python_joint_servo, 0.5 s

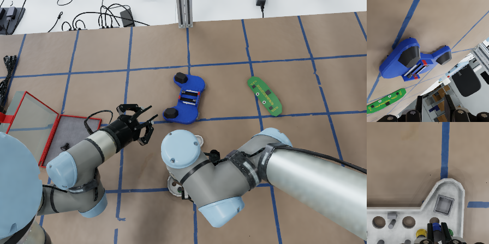R joints 125 -74 120 -136 -90 124, 328 17 52, 0 0 -100, -100 -1 0, 13. L joints -85 -120 -141 47 50 236, 524 117 133, 69 -57 -45, 72 49 48, 29. Camera 171 -12 823, 42 4 -91, -3 -100 -6
right.servo_j([2.185, -1.297, 2.096, -2.381, -1.571, 2.162])
right.gripper.move(0.013)
left.servo_j([-1.480, -2.097, -2.469, 0.821, 0.877, 4.114])
left.gripper.move(0.029)

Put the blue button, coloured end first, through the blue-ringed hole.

right.servo_j([2.182, -1.280, 2.105, -2.407, -1.571, 2.159])
right.gripper.move(0.000)
left.gripper.move(0.030)
